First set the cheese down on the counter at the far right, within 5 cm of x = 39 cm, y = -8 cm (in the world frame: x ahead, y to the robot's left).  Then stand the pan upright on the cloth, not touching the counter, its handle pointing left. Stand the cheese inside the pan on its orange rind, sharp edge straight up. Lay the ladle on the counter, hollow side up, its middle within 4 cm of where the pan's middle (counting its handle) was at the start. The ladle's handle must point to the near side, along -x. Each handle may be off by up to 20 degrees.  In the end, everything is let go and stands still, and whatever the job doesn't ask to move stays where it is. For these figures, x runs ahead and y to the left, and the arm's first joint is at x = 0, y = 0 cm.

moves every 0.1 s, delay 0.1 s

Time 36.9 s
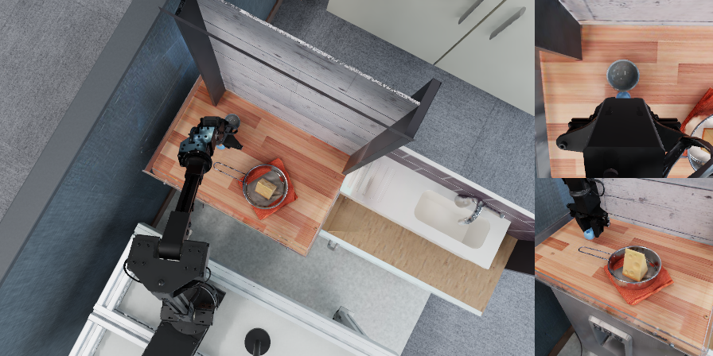C585 R477718288508599514411500546022

R495511502500498500490
R496510501
R497509501
R498508501
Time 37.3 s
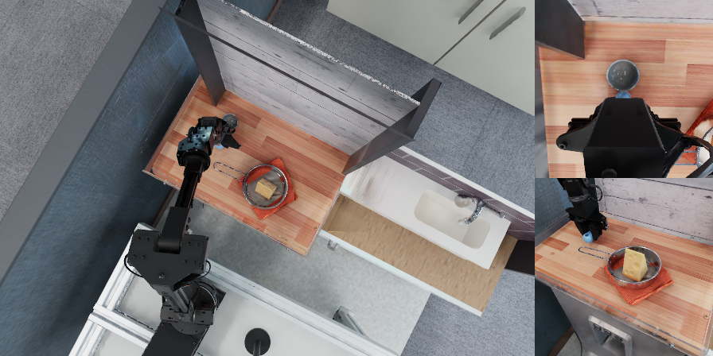C585 R476721289508599514411501545022

R499509501
R501510500
R500507500500500501514
R500504500500500501513
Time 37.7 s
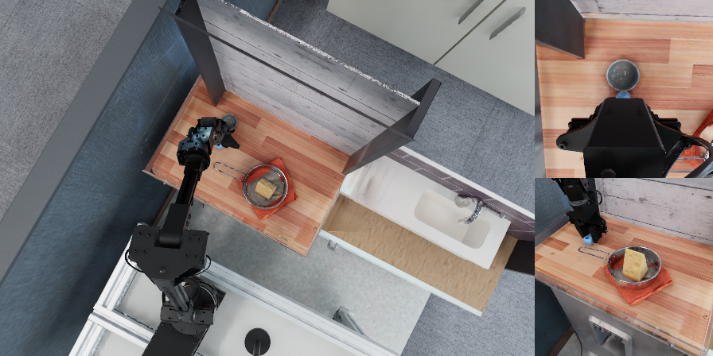C585 R475723289508599514411500545023

R500502500501500500510
R501502500
R500503500
R500502500
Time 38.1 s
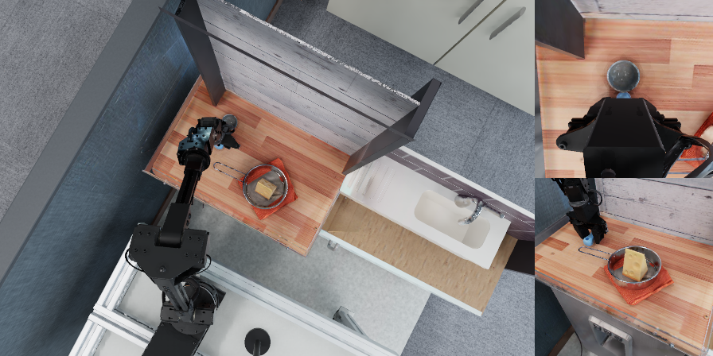C585 R475723289508599515411500545033

R500502499
hold
hold
hold
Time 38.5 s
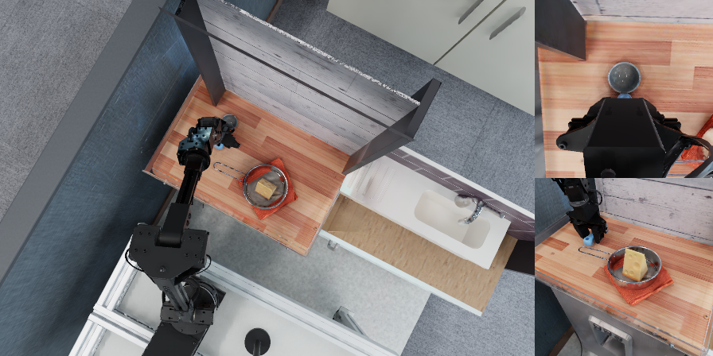C585 R475723290508598516411500545033

R500491500
R501479500
R497470488
R494464475
R495465467500500500517
R497468465500500500517
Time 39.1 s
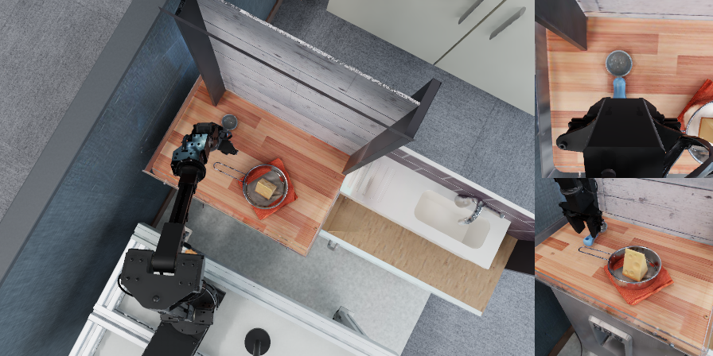C585 R475714283508598515411501545037

R499481478500500500510
R499492493
R499497499
R499500498
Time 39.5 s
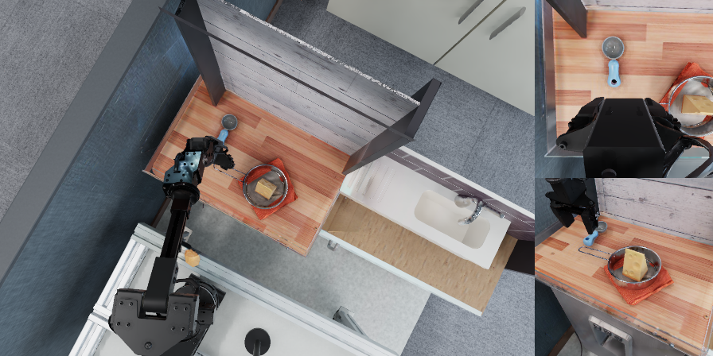C585 R474706277509598517411500545049

R500500498
hold
R499499498
hold
hold
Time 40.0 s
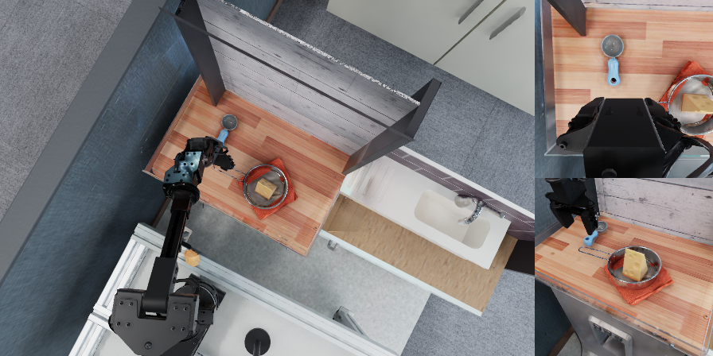C585 R474706276509598516411500545049

hold
hold
hold
hold
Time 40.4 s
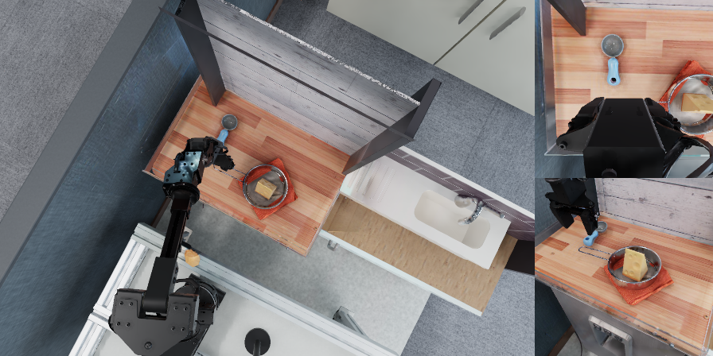C585 R474706276508598516411500545049

hold
hold
hold
hold
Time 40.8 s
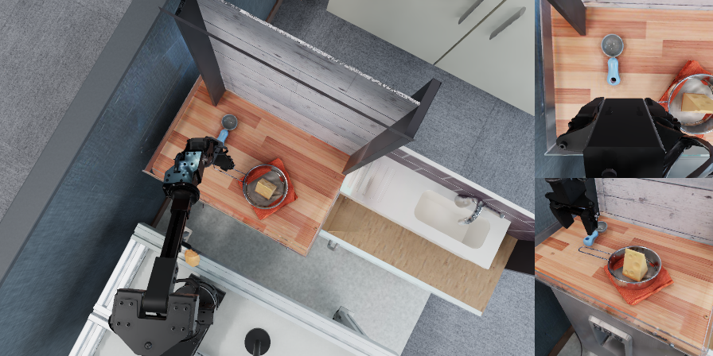C585 R474706276508598516411500545049

hold
hold
hold
hold
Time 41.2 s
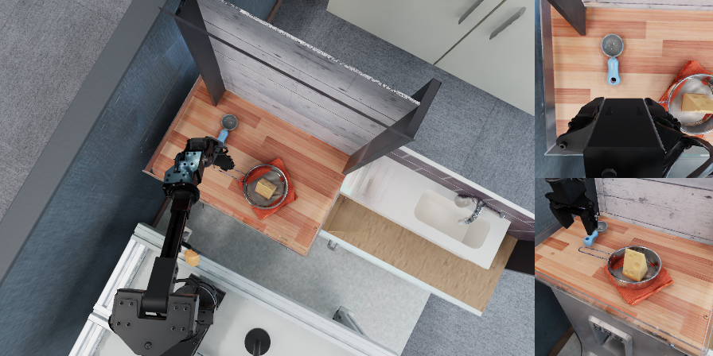C585 R474706276508598516411500545049

done
